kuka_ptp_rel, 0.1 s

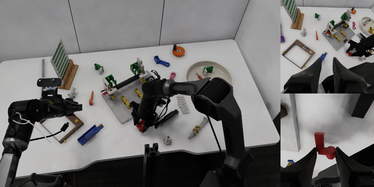R joints 45 115 -71 18 49 80, 238 -18 42, -16 21 -96, -77 -64 -2, 39. L joints -10 50 -48 -17 56 5, 217 215 264, 53 -35 -77, -25 -94 25, 22. Camera -291 43 1039, 57 -6 -82, -10 -99 0

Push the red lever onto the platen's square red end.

R: PTP_REL {A1 -0.23, A2 -0.57, A3 0.41, A4 1.39, A5 -0.10, A6 -4.25}
R: GRIP(0.0)
L: PTP_REL {A1 -1.31, A2 2.55, A3 -0.43, A4 -2.38, A5 -0.19, A6 -0.10}
L: GRIP(21.1)
